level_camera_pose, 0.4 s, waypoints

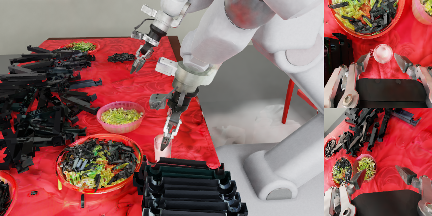R -109 399 975, -51 84 -19, 14 30 94, 87. L 5 479 638, -30 95 4, 14 1 99, 70. Camera 551, 0 50 87, 100 0 0
R473600494449584481514530594087 L501620409470595504514501599070

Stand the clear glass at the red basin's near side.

R473600494449584481514530594088 L502602405469595504514500599071
